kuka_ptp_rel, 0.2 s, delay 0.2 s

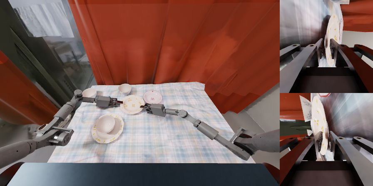R joints -79 88 67 -82 74 29 31, 539 -15 34, 45 78 -44, -22 -38 -90, 16. L joints 50 94 -103 -50 -72 72 -1, 590 180 35, 21 -88 -42, 1 -43 90, 16. Torso joints 56. Base. Camera 59 2 696, 71 1 -71, 0 -100 -1

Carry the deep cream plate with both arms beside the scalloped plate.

R: PTP_REL {A1 -0.01, A2 0.08, A3 -0.01, A4 -0.05, A5 -0.31, A6 -0.13, A7 0.56}
R: GRIP(0.0)
L: PTP_REL {A1 0.01, A2 0.00, A3 -0.04, A4 -0.08, A5 0.04, A6 -0.14, A7 0.37}
L: GRIP(0.0)
